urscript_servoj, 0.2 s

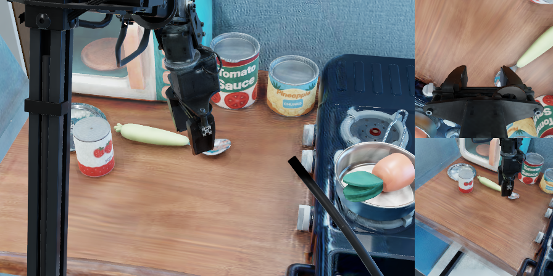R joints 1 25 5 -9 60 59, 359 -11 72, -6 -15 -99, 79 59 -14, 44. Camera -208 -164 590, 72 17 -67, 23 -97 0
servoj([0.0245, 0.4379, 0.0933, -0.1499, 1.0479, 1.0259])
rq_move(38)

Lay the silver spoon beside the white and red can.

servoj([0.0686, 0.5169, -0.0257, -0.1024, 1.0849, 1.1974])
rq_move(37)
